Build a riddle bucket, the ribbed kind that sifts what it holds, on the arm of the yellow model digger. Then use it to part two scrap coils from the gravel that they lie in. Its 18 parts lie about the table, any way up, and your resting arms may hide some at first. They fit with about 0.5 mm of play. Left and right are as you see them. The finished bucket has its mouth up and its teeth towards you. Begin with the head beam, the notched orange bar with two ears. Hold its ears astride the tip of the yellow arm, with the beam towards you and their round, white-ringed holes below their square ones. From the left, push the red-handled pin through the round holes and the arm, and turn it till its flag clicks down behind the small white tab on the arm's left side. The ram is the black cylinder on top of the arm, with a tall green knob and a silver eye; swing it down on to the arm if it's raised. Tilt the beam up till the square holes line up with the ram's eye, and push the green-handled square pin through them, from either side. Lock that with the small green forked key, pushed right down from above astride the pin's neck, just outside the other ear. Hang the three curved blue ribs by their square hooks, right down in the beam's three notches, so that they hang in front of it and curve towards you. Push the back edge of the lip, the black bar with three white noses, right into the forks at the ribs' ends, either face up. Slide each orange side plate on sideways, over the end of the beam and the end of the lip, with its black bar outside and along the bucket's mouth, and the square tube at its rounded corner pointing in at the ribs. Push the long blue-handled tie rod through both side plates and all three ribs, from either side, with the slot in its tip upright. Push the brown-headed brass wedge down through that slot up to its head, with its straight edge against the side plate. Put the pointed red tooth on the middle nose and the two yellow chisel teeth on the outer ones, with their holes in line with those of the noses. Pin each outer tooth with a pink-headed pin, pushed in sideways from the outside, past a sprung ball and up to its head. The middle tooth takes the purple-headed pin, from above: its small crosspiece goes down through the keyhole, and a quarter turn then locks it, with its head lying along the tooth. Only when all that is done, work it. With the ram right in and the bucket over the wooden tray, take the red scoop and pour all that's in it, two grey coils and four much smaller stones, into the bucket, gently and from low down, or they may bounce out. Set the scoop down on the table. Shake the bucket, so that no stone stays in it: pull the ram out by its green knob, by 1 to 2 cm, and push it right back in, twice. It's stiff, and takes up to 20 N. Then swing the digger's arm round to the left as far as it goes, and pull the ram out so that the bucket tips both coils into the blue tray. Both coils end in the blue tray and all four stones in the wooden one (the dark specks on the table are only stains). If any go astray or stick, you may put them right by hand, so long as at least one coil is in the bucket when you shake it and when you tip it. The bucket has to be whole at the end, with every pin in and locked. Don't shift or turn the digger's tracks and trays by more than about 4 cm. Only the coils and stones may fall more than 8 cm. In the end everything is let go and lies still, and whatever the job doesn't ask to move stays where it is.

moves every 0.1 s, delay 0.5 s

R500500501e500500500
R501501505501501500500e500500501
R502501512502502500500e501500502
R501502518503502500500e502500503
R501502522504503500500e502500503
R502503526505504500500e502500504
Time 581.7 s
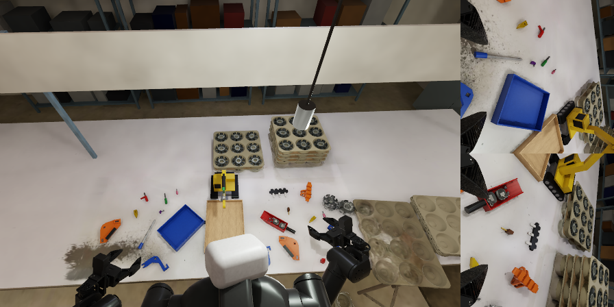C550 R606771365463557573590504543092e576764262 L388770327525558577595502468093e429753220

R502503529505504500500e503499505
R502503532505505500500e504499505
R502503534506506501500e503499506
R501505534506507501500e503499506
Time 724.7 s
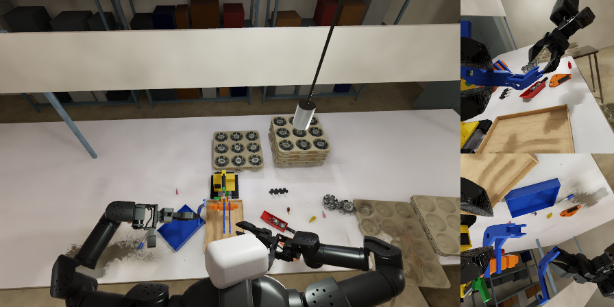C550 R507761352413523544498409542044e630700293 L464745358590540515457587523024e376710281

L502500499498500499490e501501502
L508499498494500495490e503504506
L516497497489500491490e506507511
L522498496484501488490e509510516
L526497498481501485490e512511520
L527497501478501485490e514511523
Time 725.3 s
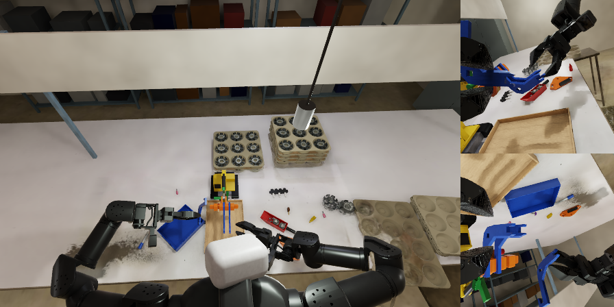C550 R507761352413523544498409542044e630700293 L464744359591539516458588523024e376710282

L525498504477501486490e515510524
L523499508478501488490e516508524
L520502511480500491490e516505523
L516503512483500493490e515502521
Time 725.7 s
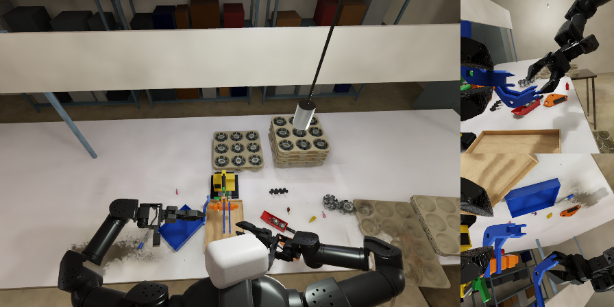C550 R507761352413523544498409542044e630700293 L471742358596527510472596508024e379713286

L512504513486500495490e513501518
L508504511489500497490e511500514
L505503507493500499490e506499508
L502503502e502499503
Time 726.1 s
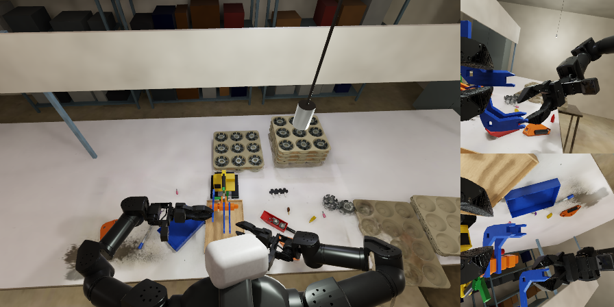C550 R507761352413523544498409542044e630700293 L481739361600508504493597478024e384716296

hold
hold
hold
hold
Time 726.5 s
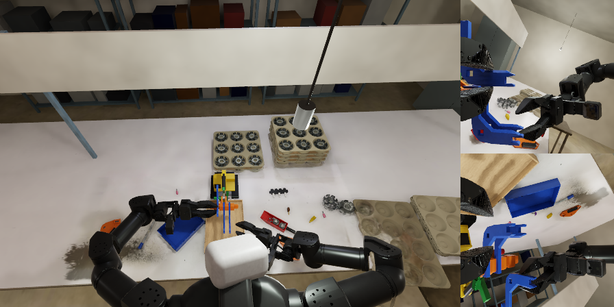C550 R507761352413523544498409542044e630700293 L485740366600501504501592461024e389717302

L500502499501500499490
L500504498
L500505498
L499504498
L500504498
L500504498500501499490
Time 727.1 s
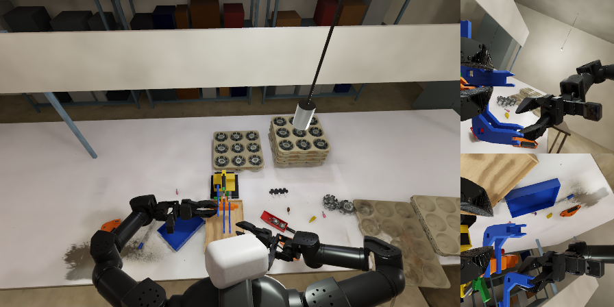C550 R507761352413523544498409542044e630700293 L486740366600501504500591460024e390717303

L500503498
L500504499
L500503498
L500503498
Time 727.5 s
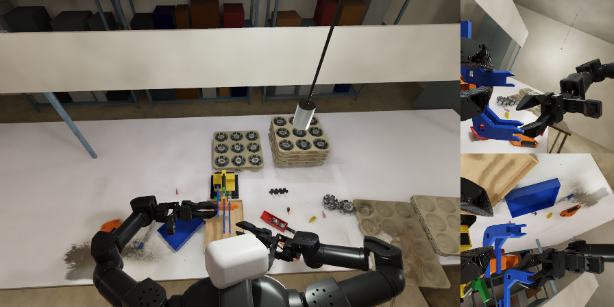C550 R507761352413523544498409542044e630700293 L486742365600501504501592460024e390718303

L500503498
L500503498
L500503498
L500503498
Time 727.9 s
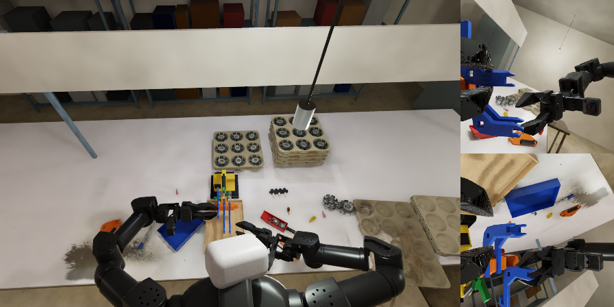C550 R507761352413523544498409542044e630700293 L486744364600500503501592460024e391719303

L500503498
L500503498
L500503498
L500502499
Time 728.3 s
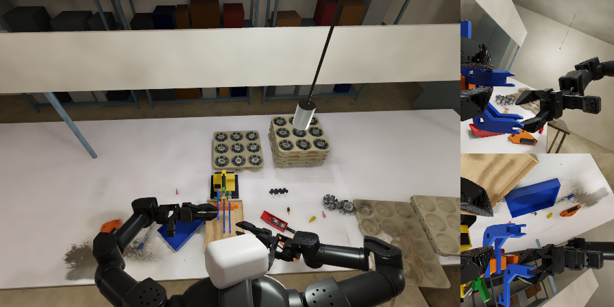C550 R507761352413523544498409542044e630700293 L486745364600500503501592460024e391720303

hold
hold
hold
L500504496
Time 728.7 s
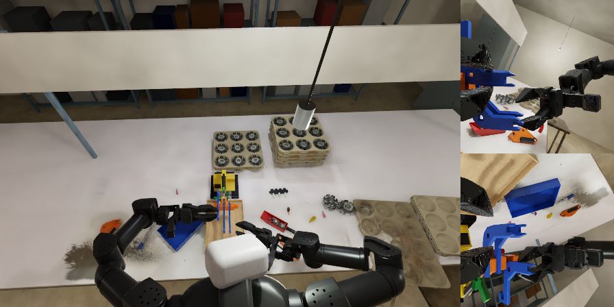C550 R507761352413523544498409542044e630700293 L486746363600500503501592460024e391720303

L500508493
L500511492
L500512494
L500513495
L500512496
L500508497
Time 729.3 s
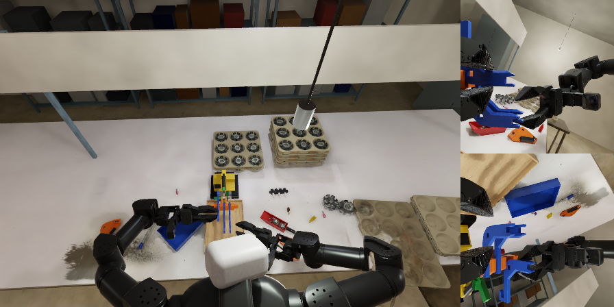C550 R507761352413523544498409542044e630700293 L486747362600500503501592460024e391721302

L500508497
L500509497
L500509497
L500509497
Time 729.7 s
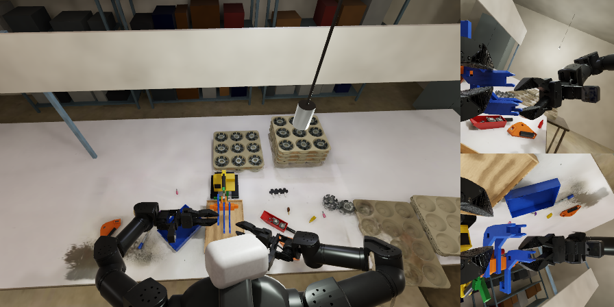C550 R507761352413523544498409542044e630700293 L486752360600500503501592460024e391723301

L500509497
L500509497
L500507498
L500507498
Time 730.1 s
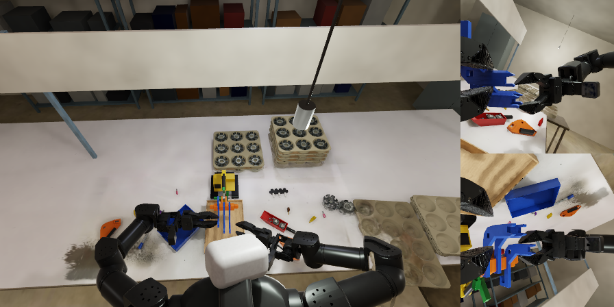C550 R507761352413523544498409542044e630700293 L486755359600499503502592460024e391724301

L500507498
L500507498
L500506498e500497502
L500506499e500497503
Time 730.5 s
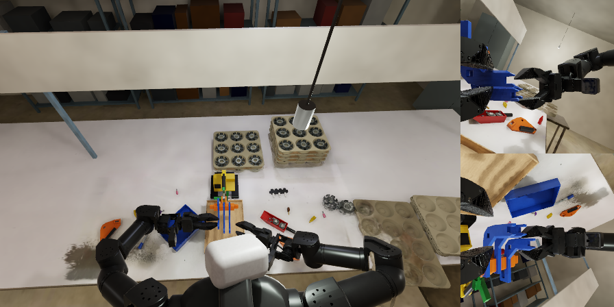C550 R507761352413523544498409542044e630700293 L486757358600499503502592460024e392726300

L499507498
L499507498
L500505499
L500505499
